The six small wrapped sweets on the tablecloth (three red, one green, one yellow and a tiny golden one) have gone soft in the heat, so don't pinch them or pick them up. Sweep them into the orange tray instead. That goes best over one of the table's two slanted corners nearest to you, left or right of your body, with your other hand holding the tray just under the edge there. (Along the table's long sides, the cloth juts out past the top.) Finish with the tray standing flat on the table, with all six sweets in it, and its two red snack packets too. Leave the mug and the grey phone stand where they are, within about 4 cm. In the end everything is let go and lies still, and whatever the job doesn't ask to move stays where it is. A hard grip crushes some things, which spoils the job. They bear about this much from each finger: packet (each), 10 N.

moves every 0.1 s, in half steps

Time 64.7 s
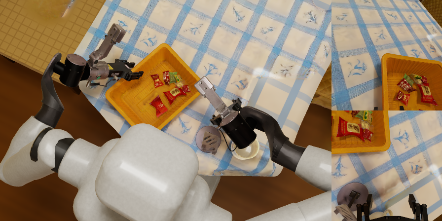C580 R549821310500593537577476559069e610728247 L478835346566572523562466429052e399792260

L464434504503500501527
L455434495501500502509e455464499
L461450492e456462497
L464468495
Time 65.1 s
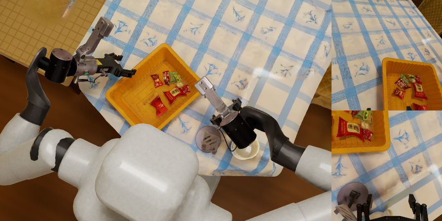C580 R549821310500593537577476559069e610728247 L471823345566572523562466429070e393787261

L480486496
L492496497
hold
hold
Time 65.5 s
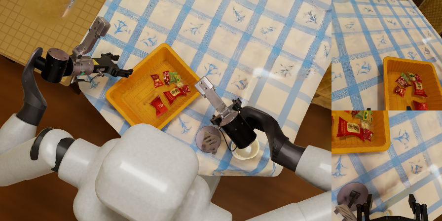C580 R549821310500593537577476559069e610728247 L470822345565572523562467429070e392785260

hold
hold
hold
hold
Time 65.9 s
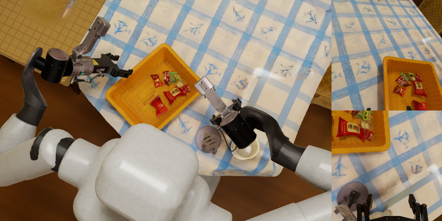C580 R549821310500593537577476559069e610728247 L470822345565572523562467429070e392785260

hold
hold
hold
hold
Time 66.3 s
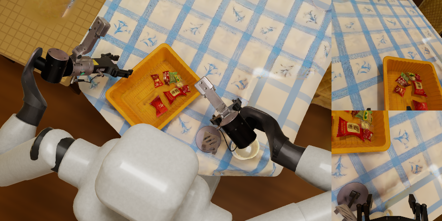C580 R549821310500593537577476559069e610728247 L469822345565572523562467429070e392785260

hold
hold
hold
hold
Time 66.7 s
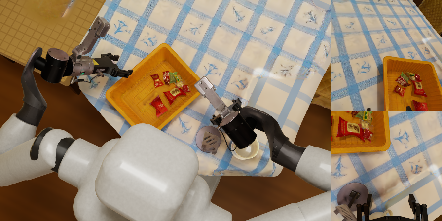C580 R549821310500593537577476559069e610728247 L469822345565572523562467429070e392785260

done
